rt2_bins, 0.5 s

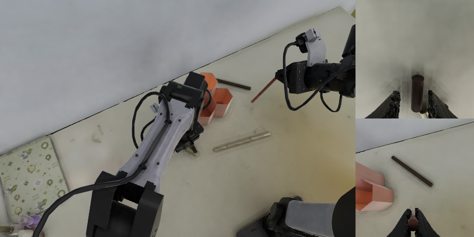R 305 -400 168, 68 15 -72, -10 -95 -29, 6. L 305 -117 19, -3 2 -100, 14 -99 -3, 28. Camera 104 -2 700, 37 -19 -91, -46 -89 0

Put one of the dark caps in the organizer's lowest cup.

0 128 128 128 128 128 128 255 128 128 126 128 127 128 192
